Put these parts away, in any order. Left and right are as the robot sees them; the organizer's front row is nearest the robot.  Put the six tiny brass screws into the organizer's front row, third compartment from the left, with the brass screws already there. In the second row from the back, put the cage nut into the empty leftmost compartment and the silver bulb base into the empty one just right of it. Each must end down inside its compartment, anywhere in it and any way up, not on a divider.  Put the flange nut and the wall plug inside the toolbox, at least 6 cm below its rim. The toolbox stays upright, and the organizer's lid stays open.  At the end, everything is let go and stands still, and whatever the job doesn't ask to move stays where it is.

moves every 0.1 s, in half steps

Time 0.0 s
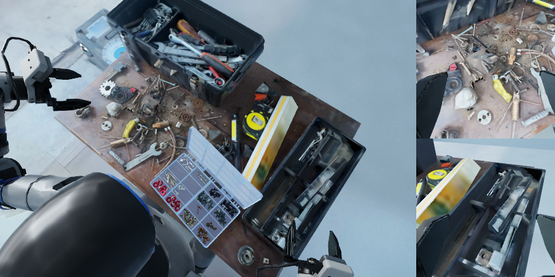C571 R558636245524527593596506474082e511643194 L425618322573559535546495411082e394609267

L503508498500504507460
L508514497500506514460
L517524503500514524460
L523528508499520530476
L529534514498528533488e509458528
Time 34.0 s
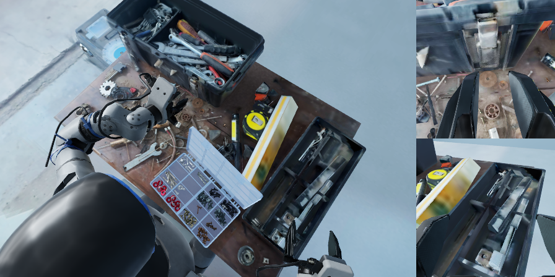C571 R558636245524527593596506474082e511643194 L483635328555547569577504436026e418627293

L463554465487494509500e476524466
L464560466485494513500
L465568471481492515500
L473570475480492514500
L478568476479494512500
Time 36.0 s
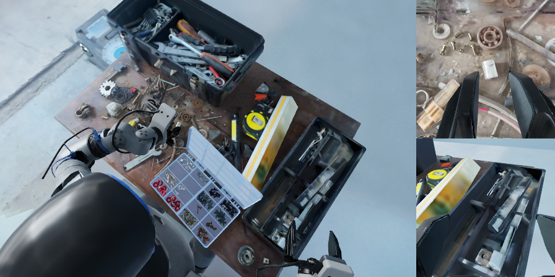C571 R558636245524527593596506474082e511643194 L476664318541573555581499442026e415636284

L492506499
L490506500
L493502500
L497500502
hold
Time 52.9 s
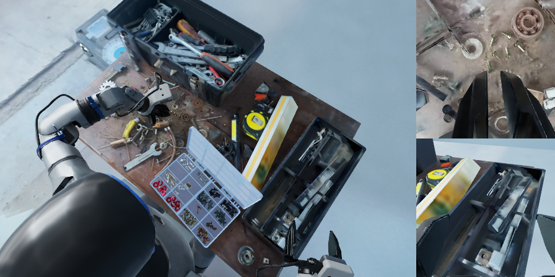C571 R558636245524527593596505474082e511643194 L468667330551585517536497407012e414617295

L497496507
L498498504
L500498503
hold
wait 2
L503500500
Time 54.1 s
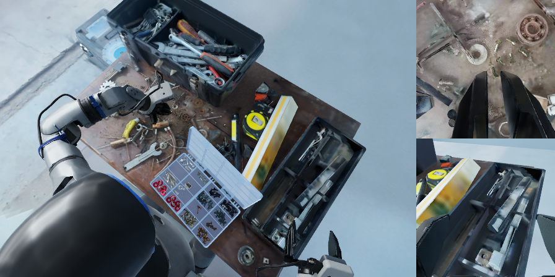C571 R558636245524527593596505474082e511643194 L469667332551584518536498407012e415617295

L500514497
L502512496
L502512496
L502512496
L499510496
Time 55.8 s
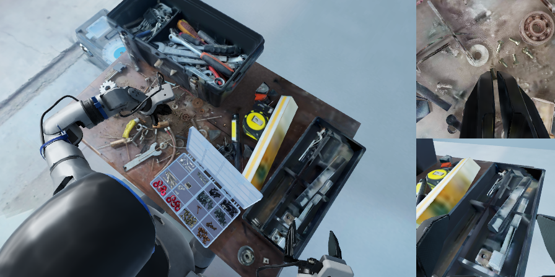C571 R558636245524527593596505474082e511643194 L469669332551584519536499407005e416618295

L498502497
L498502497
L498502497
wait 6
L498498497
L498494497
L497484495497504502496
L497476495
L501462484497510500496
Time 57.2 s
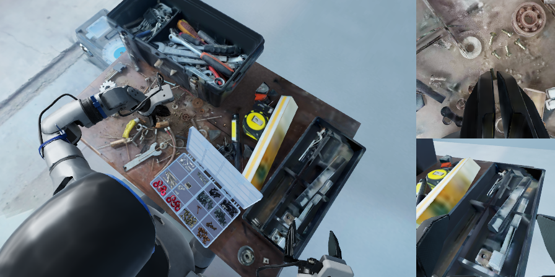C571 R558636245524527593596505474082e511643194 L468668329549586514533496406005e415617295

L508450477498514497496
L515446458495522493496
L519452440493526493496
L518460441494524495496
L520466437492524496496
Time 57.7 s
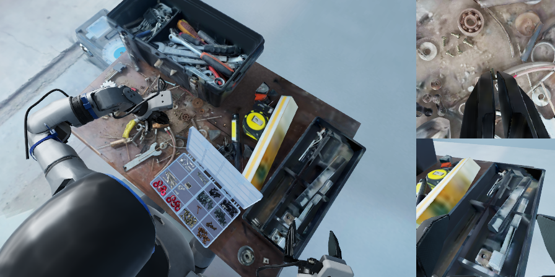C571 R558636245524527593596505474082e511643194 L469661319550586501519490402005e413611295

L520472430492524496497
L521474425492526496497
L521476422493524493497
L521480422493524493497
L520480420491524491497
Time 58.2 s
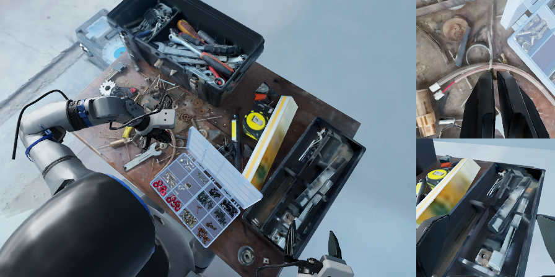C571 R558636245524527593596505474082e511643194 L473658300550585482499480402005e412609294

L516484450495516493497
L516488450495516493497e504516502
L518490441494518495497e508524504
L522488424491524491497
L515488451497516495497
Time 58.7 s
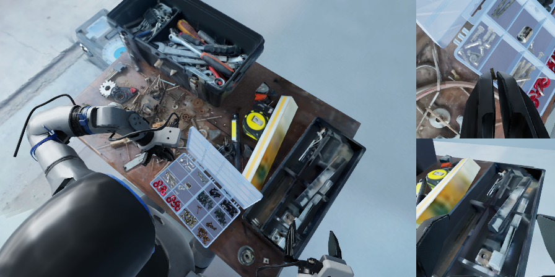C571 R558636245524527593596505474082e511643194 L475656287549582470485474405005e413612294

L515492448495518496497
L517494437491520497497
L518498424488524496497
L517500423486528500497
L521502422487532502497
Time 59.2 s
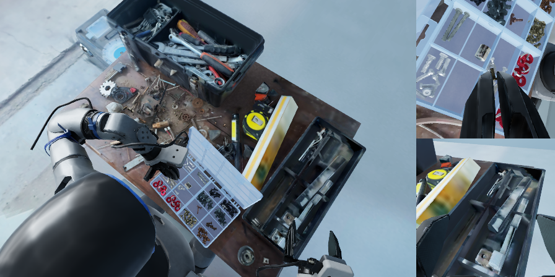C571 R558636245524527593596505474082e511643194 L480655271544577454466468412005e420619298

L515502438488526504497
L514508439489526508497
L517510437487528509497
L515506448489524505497e558506513
L510512459492520510497e551498511
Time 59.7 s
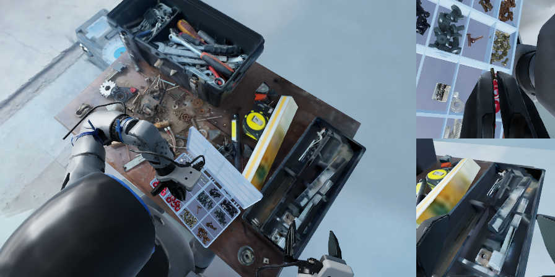C571 R558636245524527593596505474082e511643194 L484656259530575440450459424005e435625301

L514512461493520507497
L517512451490522507497
L512510472495514506497
L510514483499510506497e529492504
L508514487501508504497e525488504
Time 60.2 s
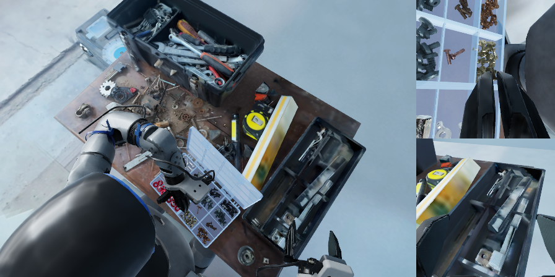C571 R558636245524527593596505474082e511643194 L485659251517573434443452433005e444626301

L510514486500508503497
L510512486498506501497
L512508489500506500497
L511506492
L511506492502504499497
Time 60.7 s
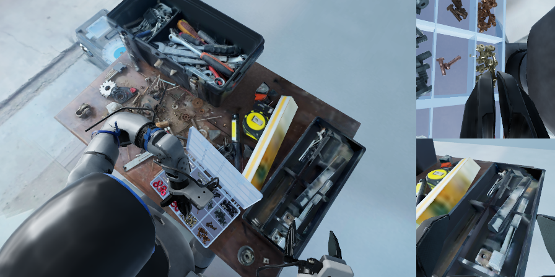C571 R558636245524527593596505474082e511643194 L486662248511573432442450436005e448626301

L510506493502504499497
L509504491500506500497e517490503
L508502497e511488505
L508498497
L506498498
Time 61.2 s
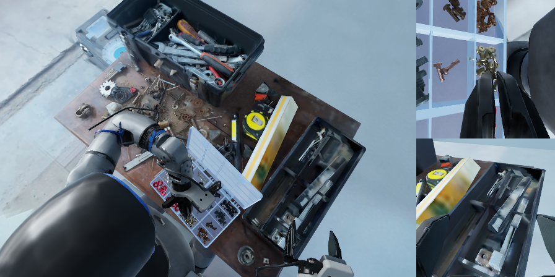C571 R558636245524527593596505474082e511643194 L486663247507573432441448438005e450625301

L509496499
L510496500
L510496500
L507496500
L504498499
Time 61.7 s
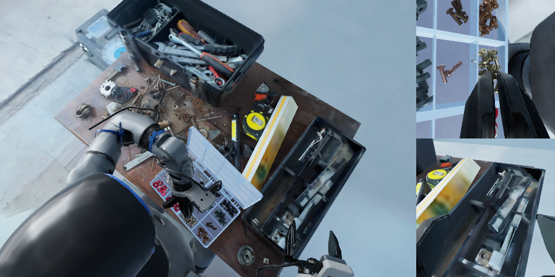C571 R558636245524527593596505474082e511643194 L487663247509573432440449438005e450625301

hold
hold
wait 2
L500500500502500499514
L500500500502500499507
hold
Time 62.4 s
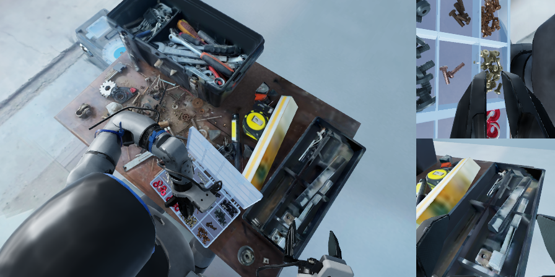C571 R558636245524527593596505474082e511643194 L487663248510574433440451437012e450625301

hold
hold
hold
hold
hold
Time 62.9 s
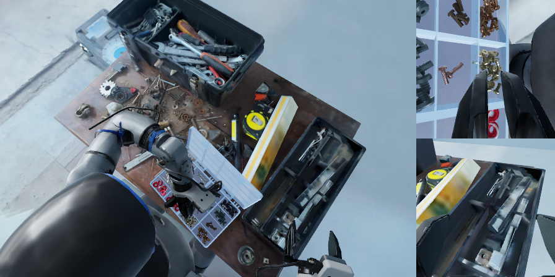C571 R558636245524527593596505474082e511643194 L487663247510574433440451437012e450625301

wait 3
L498482514498496494506
L494464526498494490506
L486448554502488482500
L483442570506484477500
L483450580510482476500
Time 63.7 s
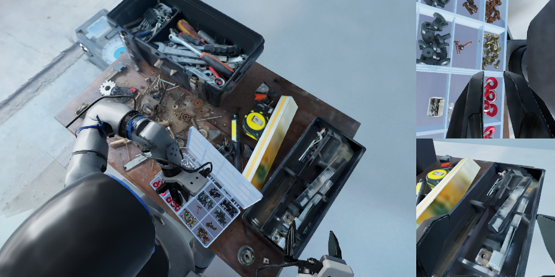C571 R558636245524527593596505474082e511643194 L484655258522573436442457431017e438618304

L488462577513484476500
L489470576512484479500
L494480555509490484500
L494486558511490488500
L492490566512488489500
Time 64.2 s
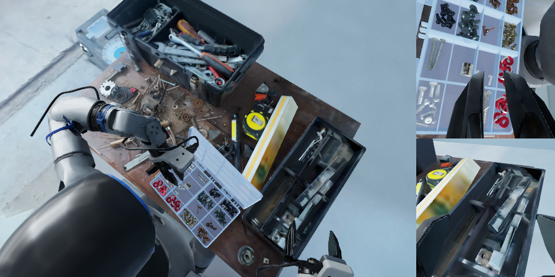C571 R558636245524527593596505474082e511643194 L481649269535573442443467424017e424610302

L487490590515482490500
L494492565510488490500
L494498568513488494500
L491504575514488495500
L485508594518484497500
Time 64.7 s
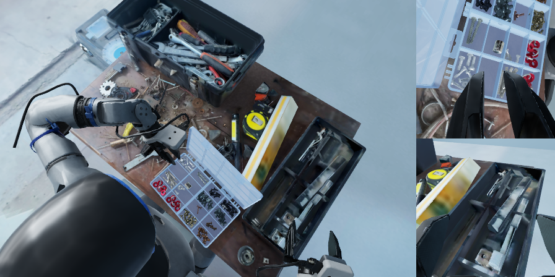C571 R558636245524527593596505474082e511643194 L479648285545576453450477416017e416605298

L489508568513488498500
L486512568513488501500
L482518576513488501500
L478522594517486503500
L483518570514490502500e499514498
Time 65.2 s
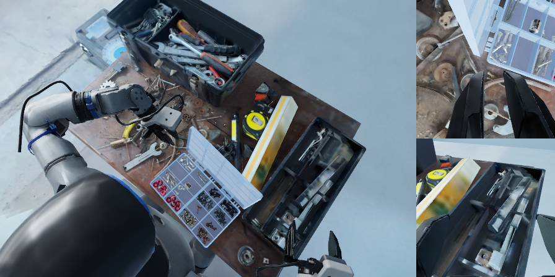C571 R558636245524527593596505474082e511643194 L477651300549579462457484411017e415606297

L482520569514490502500e500518500
L482520576516490501500
L480520597522488500500
L483516570516492501500
L479522568516492501500
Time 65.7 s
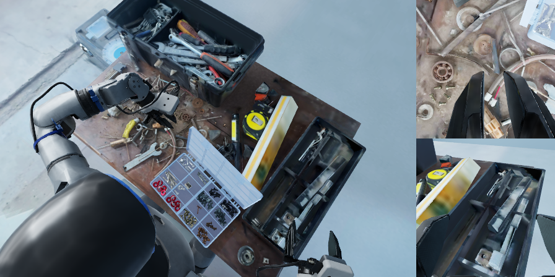C571 R558636245524527593596505474082e511643194 L475655313551581472462492408017e417610298

L478526566514490502500
L478528574517490503500
L477526565515492504500
L482526551514494502500
L486526539511494502500
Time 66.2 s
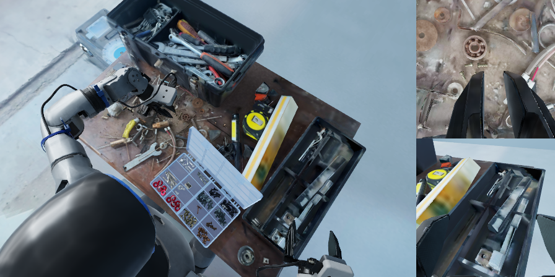C571 R558636245524527593596505474082e511643194 L473660325553583481467500406017e419613299

L489524530509494503500
L488522525508496504500
L489518522507496503500
L489516520507498503500
L488512518505496504500
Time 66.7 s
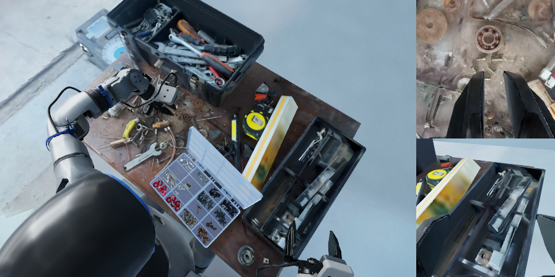C571 R558636245524527593596505474082e511643194 L473664328554583485468503405017e421616299

L490512517505498504500
L490512517505498504500
L491512516506498501500
L490508514504498502500
L491504511
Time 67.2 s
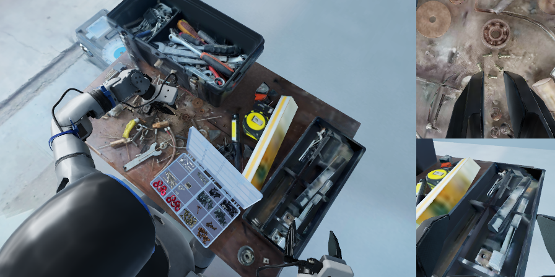C571 R558636245524527593596505474082e511643194 L473666330554583486469505405017e422617300

L489502508
L490500507
L490500507
L490500507
L492500506
L495500503
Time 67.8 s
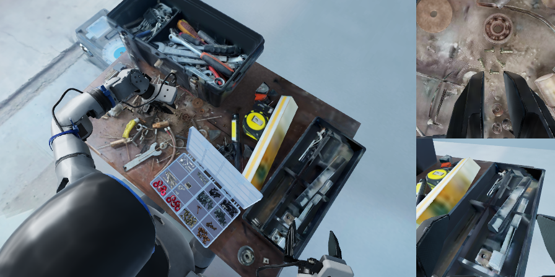C571 R558636245524527593596505474082e511643194 L472667330553584487469505405017e422617300

L497500502
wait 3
L502502499
L505506497
L505506497
L504510495
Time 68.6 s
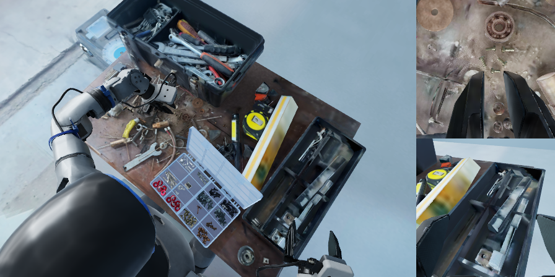C571 R558636245524527593596505474082e511643194 L472667331553584488469506405017e422617300

L504514495
L504512495
L502512496
L500510497
L500510497
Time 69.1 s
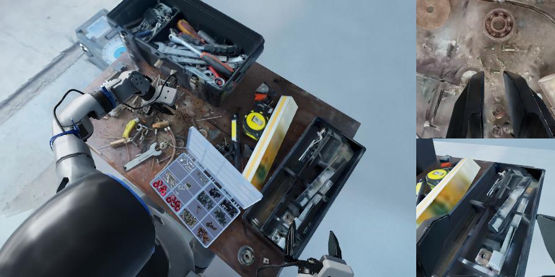C571 R558636245524527593596505474082e511643194 L472668331553584488469506405017e422618300

L502506496
L502506496
L502504496
L502504496
L502504496
hold
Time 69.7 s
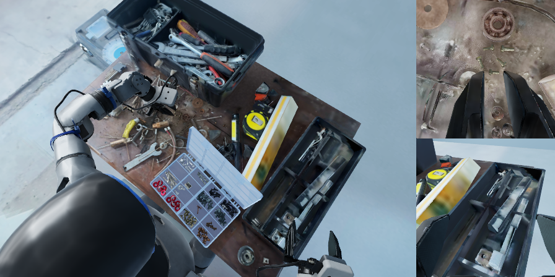C571 R558636245524527593596505474082e511643194 L472669330553584488469505405017e422618299

L502502499500500500484
L502500499500500500484
L500500500500498500493
L500500500500498500493
L497500500500500500493
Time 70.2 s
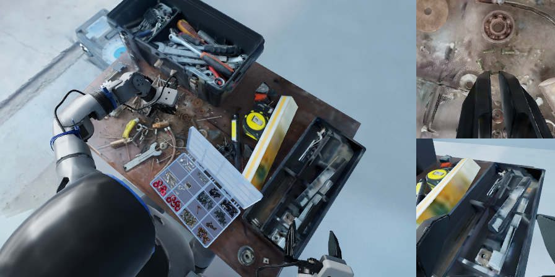C571 R558636245524527593596505474082e511643194 L472669330553584488469506405008e422618299

L497502500
L497500500
L498500501
hold
L498496501
L498492501
L498482497
